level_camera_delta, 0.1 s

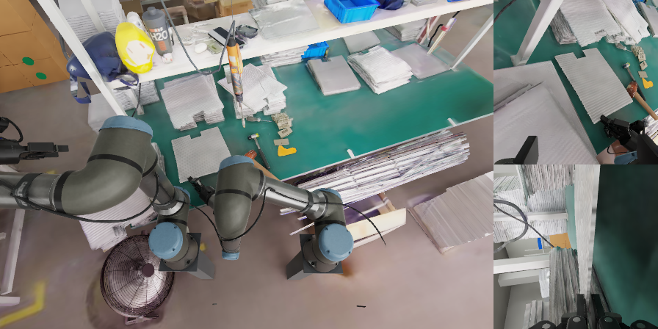R -290 990 523, -72 17 67, 7 98 -17, 8. L -641 633 448, 52 70 49, 83 -54 -13, 87. Camera 1055, -1 85 52, 100 1 0

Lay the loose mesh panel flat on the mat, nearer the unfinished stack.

R500503500493501496540 L500500500
